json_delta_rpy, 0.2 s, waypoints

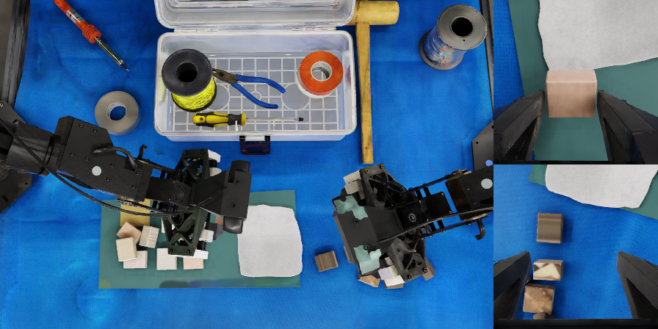R -121 -137 99, -17 45 -88, 94 34 0, 61. L -87 48 55, -10 -47 -88, -99 9 6, 33. Camera -159 6 785, 20 1 -98, 1 -100 -1

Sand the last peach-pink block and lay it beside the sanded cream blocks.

{"right": {"position": {"x": 0.8, "y": -51.9, "z": 20.3}, "rotation": {"roll": -0.1, "pitch": 0.1, "yaw": 3.8}, "grip": 1.00}, "left": {"position": {"x": -6.9, "y": 7.3, "z": 10.9}, "rotation": {"roll": 7.9, "pitch": -0.8, "yaw": 1.4}, "grip": 0.00}}
